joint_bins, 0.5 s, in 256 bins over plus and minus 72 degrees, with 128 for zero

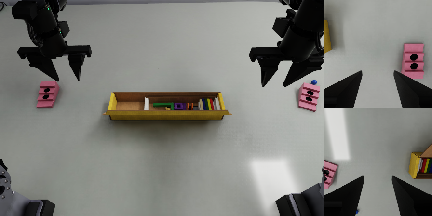R joints 6 89 62 -64 0 7, 258 -262 127, 1 0 -100, 1 100 0, 49. L joints -6 107 75 -58 -1 -8, 334 257 83, -1 0 -100, -2 100 0, 54. Camera -88 8 471, 62 -1 -78, -2 -100 0

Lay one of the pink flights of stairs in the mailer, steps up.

128 128 128 128 128 128 144 142 134 132 131 127 143 193
